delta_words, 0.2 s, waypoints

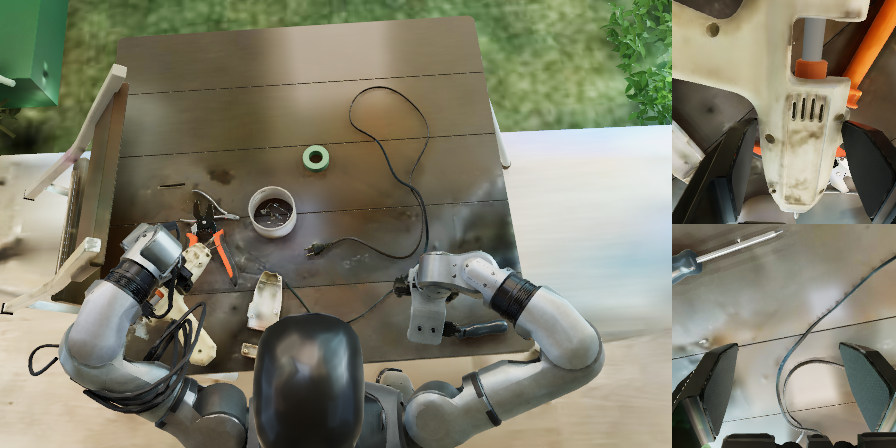R 130 879 169, 0 100 2, -99 0 16, 65. L -289 887 196, -9 99 -5, -77 -3 64, 52. Camera 976, -1 95 31, 100 1 0

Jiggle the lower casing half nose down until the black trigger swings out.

R down 1 near 2 tipnear 1 open 1 L right 9 down 1 near 3 ccw 2 close 40
